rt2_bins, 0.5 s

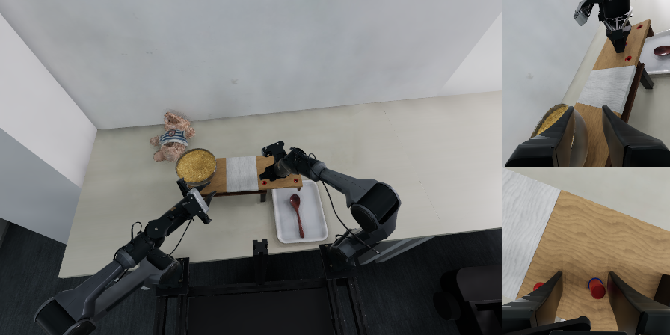R 294 -110 158, 37 14 -92, 32 -95 -1, 48. L 203 128 247, 72 -62 -32, -65 -42 -63, 29. Camera -185 5 1000, 52 -2 -86, -9 -100 -3

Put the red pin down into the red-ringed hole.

0 128 127 128 128 127 128 255 155 145 149 107 187 156 179
